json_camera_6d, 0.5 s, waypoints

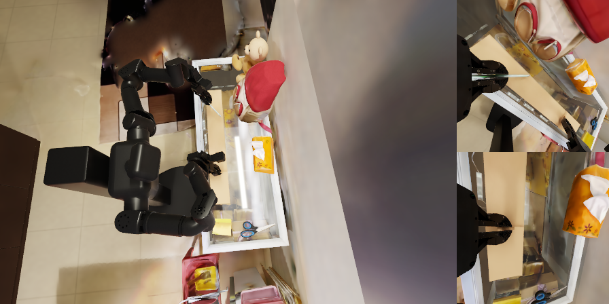R -59 121 1355, 42 38 82, 8 89 -46, 9. L -122 -306 1397, 33 54 78, -66 72 -21, 8. Camera 1356, 0 -29 -96
{"right": {"position": [-0.059, 0.121, 1.355], "rotation": [0.902, -0.260, -0.344, 0.082, 0.886, -0.456], "gripper": 0.009}, "left": {"position": [-0.122, -0.306, 1.397], "rotation": [0.668, 0.446, -0.596, -0.665, 0.717, -0.208], "gripper": 0.008}}

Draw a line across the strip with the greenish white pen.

{"right": {"position": [-0.056, 0.123, 1.353], "rotation": [0.898, -0.261, -0.355, 0.081, 0.890, -0.449], "gripper": 0.000}, "left": {"position": [-0.121, -0.301, 1.391], "rotation": [0.654, 0.471, -0.592, -0.689, 0.694, -0.208], "gripper": 0.000}}
